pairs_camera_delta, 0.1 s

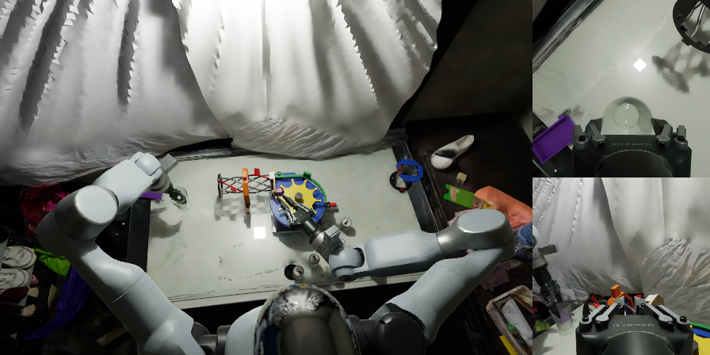R 48 65 1047, -60 -63 49, 80 -45 41, 15. L -338 73 1219, 10 32 94, 75 60 -28, 73. Camera 1230, 0 -46 -89

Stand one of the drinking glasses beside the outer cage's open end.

R: position x=+0 y=+0 z=+0 rotation rx=+0.0 ry=-0.1 rz=-0.1 grip=-1 | L: position x=+35 y=-8 z=+6 rotation rx=-0.4 ry=+2.4 rz=+3.8 grip=-41
